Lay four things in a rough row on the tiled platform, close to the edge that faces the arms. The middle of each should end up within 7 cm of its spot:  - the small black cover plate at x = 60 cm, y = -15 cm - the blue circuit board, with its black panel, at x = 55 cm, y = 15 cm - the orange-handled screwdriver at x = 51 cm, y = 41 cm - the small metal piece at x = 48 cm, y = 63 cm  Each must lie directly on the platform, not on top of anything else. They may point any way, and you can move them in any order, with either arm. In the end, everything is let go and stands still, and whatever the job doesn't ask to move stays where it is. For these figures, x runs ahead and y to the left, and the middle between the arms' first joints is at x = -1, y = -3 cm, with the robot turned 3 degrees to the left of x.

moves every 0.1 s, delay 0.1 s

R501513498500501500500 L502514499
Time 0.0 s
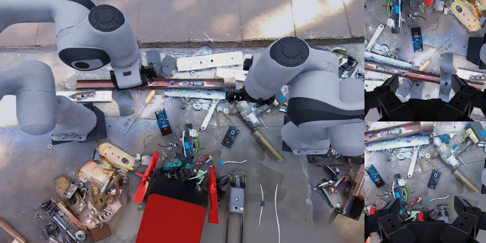C576 R554679312500600502599500486085e670594293 L460680330501600500402501479085e346594306

R503526497500502500500 L504528497
R505549494499504500500 L508551494500498500500
R505560492499506500500 L511562492
R505567492499508495500 L512568492500498500500
R505566492499509491500 L513568493499497500500
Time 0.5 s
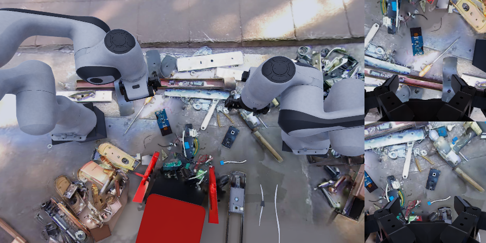C576 R558703309504600500597497478085e661591294 L463704327500600500403500476085e359590308

R504564492499509489500 L513566493499497500500
R503563492501509490500 L513566492500497500500
R505563492502510492500 L512567492500497499500
R504564492502510495500 L513567492500497499500
R504565494502509499500 L512567494500497500500
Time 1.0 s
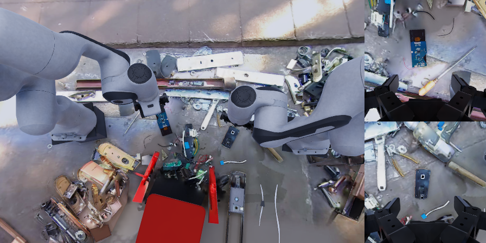C576 R561736304520598498590481461085e626588298 L468739324500600499404500471085e396590314

R505566493503508501500 L514567493501497500500
R505565492502506504500 L514566493
R504563493502505506500 L513565494500498499500
R502549496501503507500 L510550496
R502537496501501506500 L508537498
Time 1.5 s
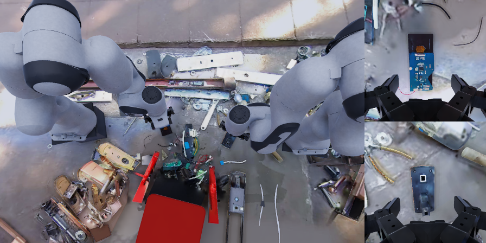C576 R564768300514599499586487451085e593599302 L473772320500600499405500468085e432605318

R499515498500501503500 L504515499
R499504501 L502504499
R498498502
hold
hold
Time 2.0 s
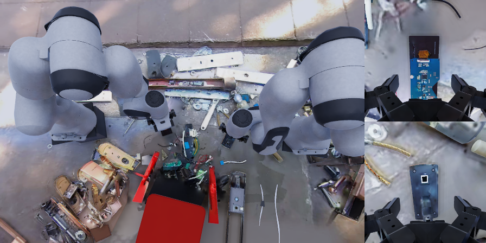C576 R564771300511599499586490450085e583606301 L474775320500600499405500467085e439612318

hold
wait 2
R501512501500499503500 L501509500
R501523502500498507500 L501518500
R502529502500498507500 L502522500
R500524501501499506500 L502518501
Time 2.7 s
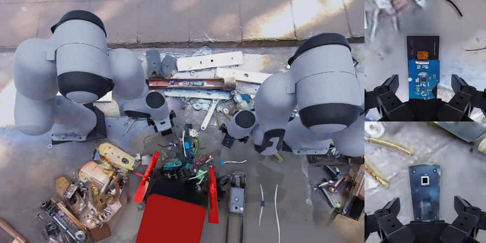C576 R566779300505600499588495452085e577611300 L474781320500600499406500467085e442615318

R495513501501500503500 L502509501
R497508501 L501506501
R500505501500500501460 L501504500500500500460
R498502501500500501460 L501502500500500500460
R500500500500500501460 L501500500500500500460
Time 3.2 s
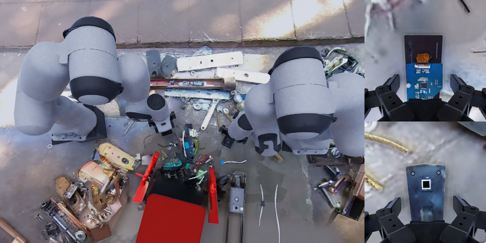C576 R564783300502600500588498452067e570619298 L475784320500600499406500467067e445619318

R500499500500500500460 L500500500500500500460
R499499500500500500460 L500500500500500500460
R500499500500500500460 L500501500500500500460
R499500500500500500460 L500501500500500500460
R499500500500500500460 L500501500500500500460
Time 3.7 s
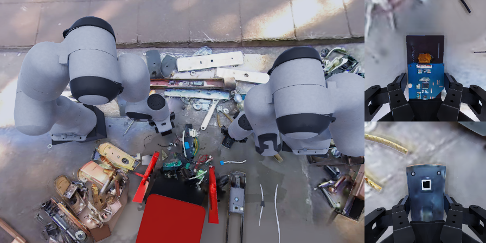C576 R565783300502600500588498452051e572617299 L475784320500600499406500467059e444618318

R500486500500500498460 L500490500
R500473500500500495490 L500480500
R501450503500500489490 L500460503
R501439507499500485490 L499448507
R499441525498502488490 L498449522500498500490
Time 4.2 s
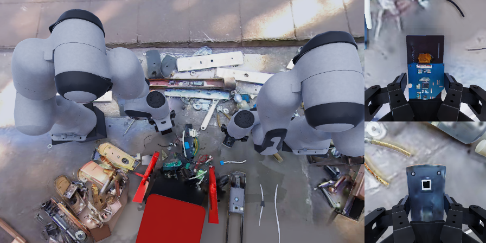C576 R565767301515599499587486452051e586604302 L475771321501600500406500467059e436610320

R496451540498504494490 L497456534500496500490
R497472553498506501490 L497471547500493501490
R495482557498506505490 L498479551500491501490
R494492563501507510490 L500488553499489500490
R494497565503508512490 L501493554499488500490
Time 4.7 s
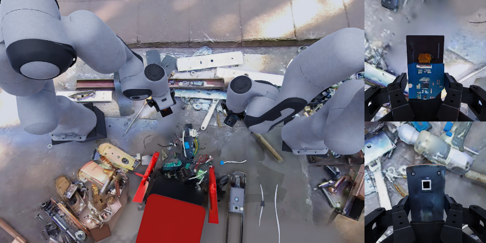C576 R563750329512599496581487443051e609592310 L475756344500600500412500453059e421599327

R493501563504508510490 L500497555500487500490
R494502563503508506490 L501499555500487500490
R492502566501509502490 L501500554500486500490
R492501565500510501490 L500500555500485500490
R493501563499510500490 L501499557500484500490
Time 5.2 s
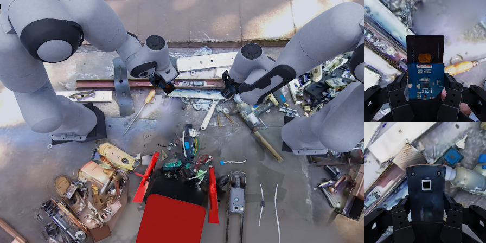C576 R561750362502600499571498429051e607595321 L476756373500600500427500432059e421602338

R492501564500509500490 L501500555500484500490
R492502565500509499490 L501500556499484500490
R492502565500510500490 L501499556500484500490
R492501565499510500490 L502499556500485500490
R493501565499509500490 L502499556500485501490
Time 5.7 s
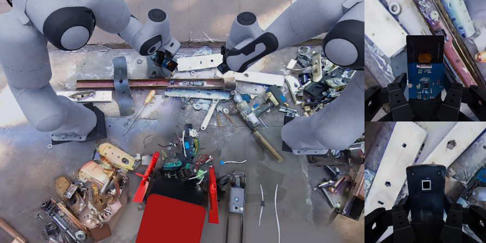C576 R559750396501600500556499417051e602603334 L477756402501600501450501413059e423608348

R492501565500509499490 L501500555499486501490
R491502564500509500490 L501499557499486500490
R492502564500508500490 L501501557500487499490
R493503566499507500490 L501503557500488499490
R493507566499507498490 L501509555499490499490
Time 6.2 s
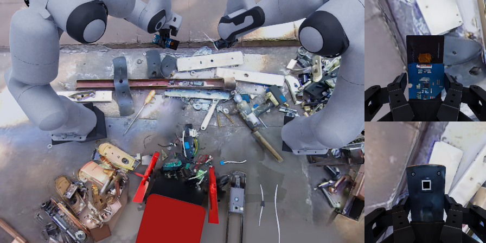C576 R557751429501600500543499410051e598616348 L478757431501600500473501404059e426619358

R491512565499506498490 L501512554499492499490
R492522554500504498490 L501518542499495498490
R494529544500503498490 L501521529
R497529522 L502518512
R497523509 L501513506
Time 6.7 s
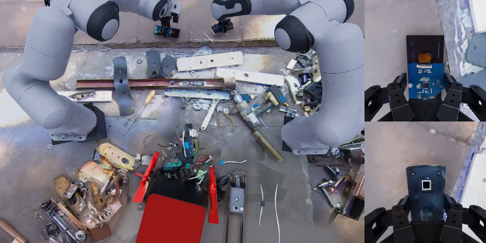C576 R555762453504600499536497407051e595635360 L478767449503600499481500402059e428633368

R499512499 L501506502
R499508501 L499505502
R499505501500500499521 L499502502501500499518
R499503502500500499521 L499500502501500499518
R500500501500500500521 L499500501500500500518
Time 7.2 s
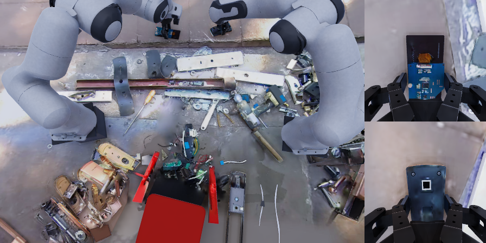C576 R554766453504600498536497407057e594640362 L479770449503600500481501402065e429636370

R501500501500500500515 L499499501500500500511
R501502499500500500506 L500498501
R500502499 L499498501
hold
hold
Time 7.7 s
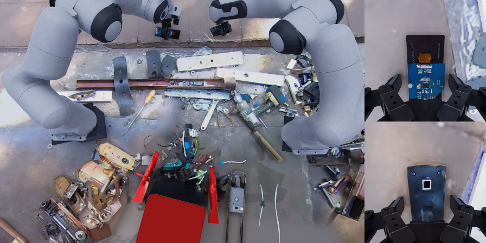C576 R554766453504600498537497407072e594640362 L479770449503600500481501402076e428635370

hold
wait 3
R500487500 L500486500
R500473500 L500473500
R501450498501500501500 L496464484499496502478
R502438496501500502500 L492467469499492503478
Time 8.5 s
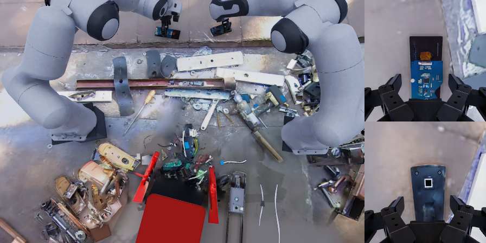C576 R554756454503600499536498407072e595634359 L478760448503600499483500401073e427629366

R509439484500500503500 L488480447500487503482
R515446473 L486487438501482502491
R517466469 L482494432501479501500
R514480473 L483496434501477500500
R507495486 L484498435501476500500
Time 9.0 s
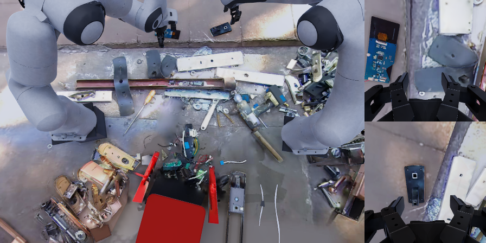C576 R559732443500600499536499407072e601614349 L471754418500600499516499401054e424611350

R503500496 L484499435501475500500
L485499435501474500500
L485499434501474500500
L484500435501475500500
L485501435501476500500
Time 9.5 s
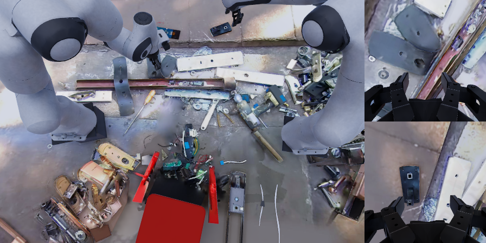C576 R560732442500600499536499407072e602612347 L462754384500600500559500419054e421600334

L485507436501477500500
L485512437500479500500
L488527448500483500500
L491537458501486499500
L497541481501492499500
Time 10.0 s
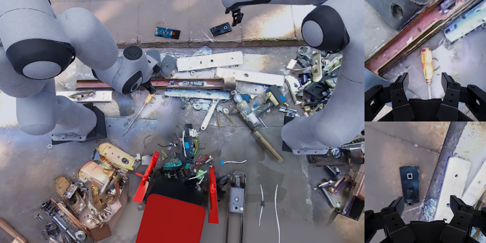C576 R560732442501600499536499407072e602612347 L453763354500600500583500444054e422600327

L500537495500496500500
L504519504
L502506502
L502497498
hold
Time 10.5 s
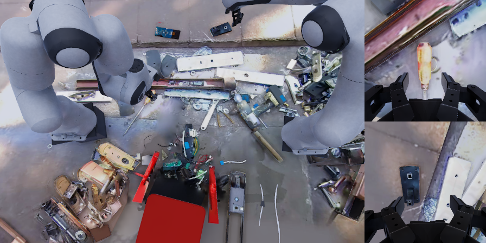C576 R560732442501600499536499407072e602612347 L454772353500600500585500447054e431609337

hold
hold
hold
hold
hold
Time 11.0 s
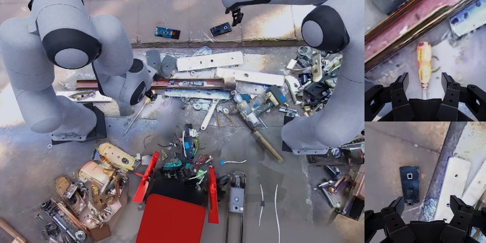C576 R560732442501600499536499407072e602612347 L454772353500600500585500447054e431610337

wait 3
L500510501
L500519502500499500500
L500523502
L501519502
L502510500
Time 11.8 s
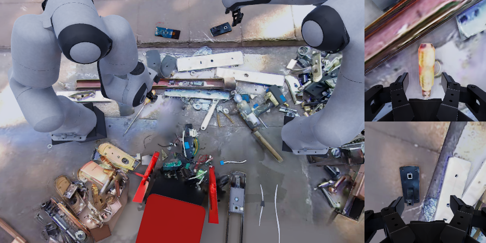C576 R560732442501600499536499407072e602612347 L453780354499600500585501448054e434615343

L501507499
L501503500500500499460
L501501500500500499460
L501499500500500499460
L500499499500500500460
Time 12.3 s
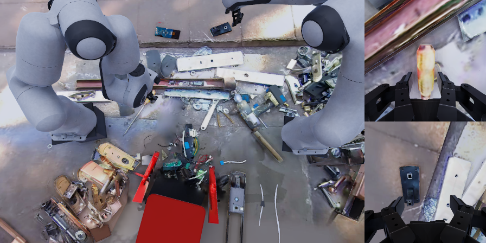C576 R560732442501600499536499407072e602612347 L453782354500600500586500448031e435618346

L500499499500500500469
L500500500500500500475
L500500500500500500475
L500500500500500500475
L500485500
L500471500
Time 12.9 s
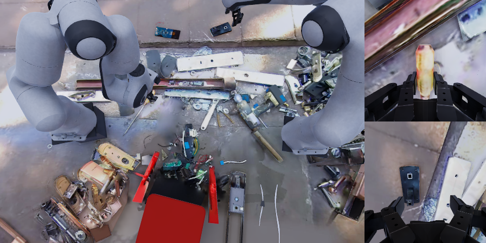C576 R560732442501600499536499407072e602612347 L453781354500600500585500448025e432614342

L499449508
L496440515
L491448536500506500490
L487461551500513501490
L482479568500517501490
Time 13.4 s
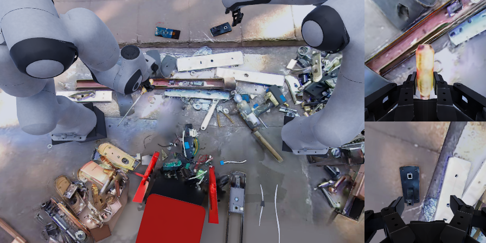C576 R560732442501600499536499407072e602612347 L451756367500600501580500440025e420598328

L485488568499519501490
L488497566500521500490
L488501567500523500490
L488502567500524500490
L488501567499524500490
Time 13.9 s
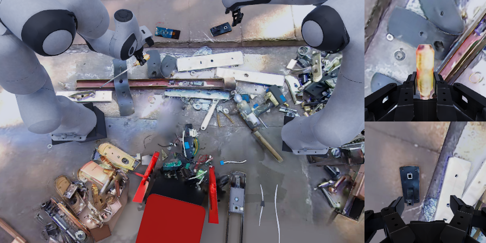C576 R560732442501600499536499407072e602612347 L444753402500600501551501414025e415600340

L489500567499523500490
L488501567499522500490
L488506568500521499490
L489510567500519498490
L491521558499513497490
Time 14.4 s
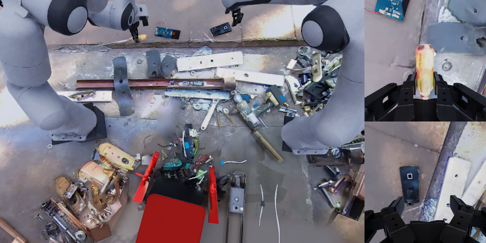C576 R560732442501600499536499407072e602612347 L437755436501600501513501401025e415610357

L493528549499508497490
L499529527500504498490
L503525511
L505515500
L503509501
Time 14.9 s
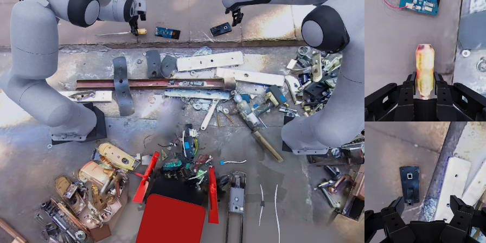C576 R560732442501600499536499407072e602612347 L436768448502600500506500400025e415622370

L500504503500500499523
L501501502500500499523
L502500502500500499523
L502500501500501499515
L502500501500501499506
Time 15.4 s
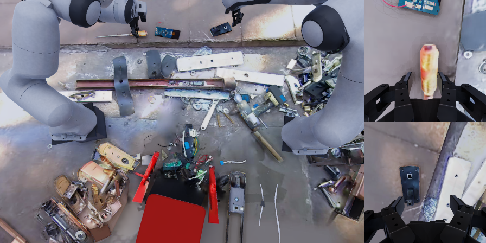C576 R560732442501600499536499407072e602612347 L435768449503600500506500400048e416623371

L502500501
hold
hold
hold
hold
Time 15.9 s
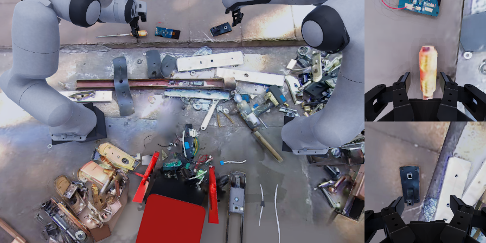C576 R560732442501600499536499407072e602612347 L436768449503600500506500400048e415622370

L500488500
L500476500
L488466491500501501491
L475467481500502503491
L459479469500504503494
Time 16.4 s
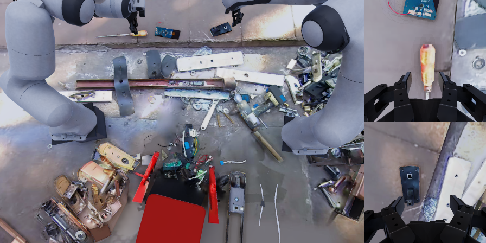C576 R560732442501600499536499407072e602612347 L432758446503600499505499400039e411615366

L452485464501506503500
L447492460501507502500
L447495460501507501500
L448498462500508500500
L448499463500509500500
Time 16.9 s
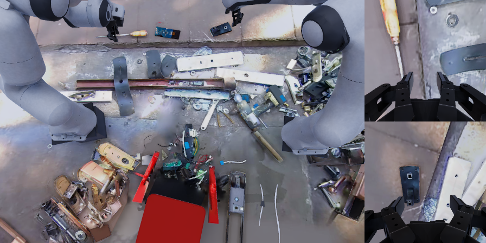C576 R560732442501600499536499407072e602612347 L405754428500600500492500400039e400603357

L450499462500509500500
L450498461501509500500
L450499461501510500500
L449499462501510500500
L450499462500509500500
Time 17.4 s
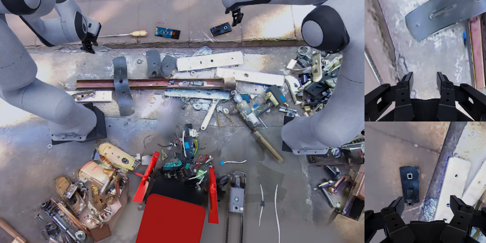C576 R560732442501600499536499407072e602612347 L378754410500600500475500403039e387596352

L450498462500509499500
L451498462499510499500
L450499463498509498500
L450501463496509498500
L450503463495508497500
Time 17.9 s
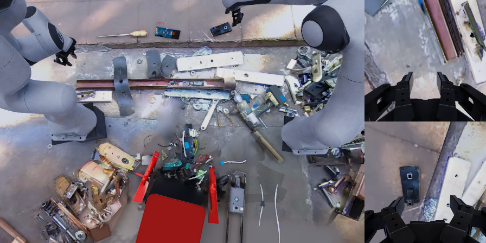C576 R560732442501600499536499407072e602612347 L351754391502600496459497409039e373594348

L451510463498507498500
L452517464501507498500
L463532473504506501500
L474541483506505503500
L491540496505503503500
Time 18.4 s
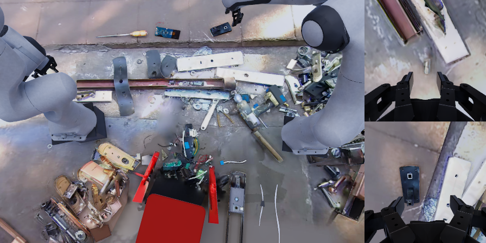C576 R560732442501600499536499407072e602612347 L329765376502600497449499414039e357600351

L498534499503501502500e454534515
L500517502
L501504503
L501496501
L500497499
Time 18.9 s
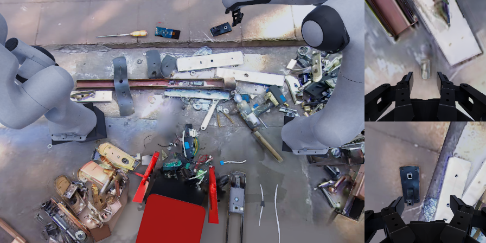C576 R560732442501600499536499407072e602612347 L329773377501600500449501414039e343610357

L501499498
hold
hold
hold
hold
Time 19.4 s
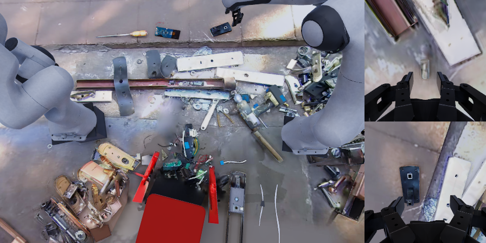C576 R560732442501600499536499407072e602612347 L329773376500600500448500414039e342611357

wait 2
L501509499500498500500
L502517498500496500500
L502522499
L500519502
L499511503
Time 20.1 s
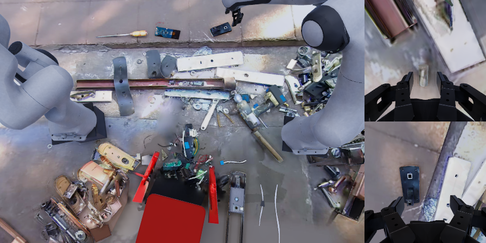C576 R560732442501600499536499407072e602612347 L330780375500600500452500412039e338615360

L499507502
L500504501500500500461
L500503501500500500461
L500502501500500500464
L500501501500500500474
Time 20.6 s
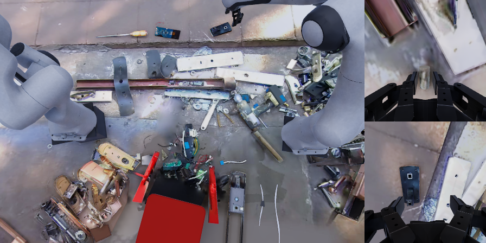C576 R560732442501600499536499407072e602612347 L330782375500600500452500412017e337617361

L499501501500500500483
L499501501500500500484
L499501501500500500484
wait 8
L500487501
L500473502
L507453515
L514444527
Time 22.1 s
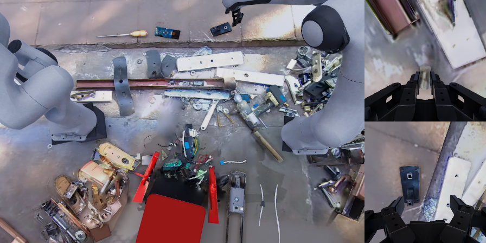C576 R560732442501600499536499407072e602612347 L329772378500600500452500412016e346611359

L522456547
L525470555
L523486561
L523492566
L522499563
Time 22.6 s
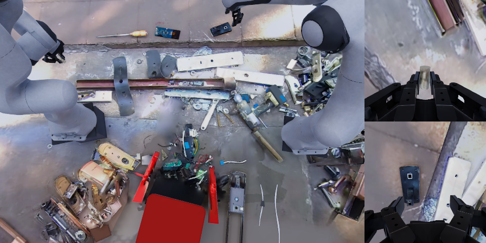C576 R560732442501600499536499407072e602612347 L342758407500600501451501413016e373601359

L519503559
L521504561499500499490
L523506562
L520515555499500498490
L517523549499500498490
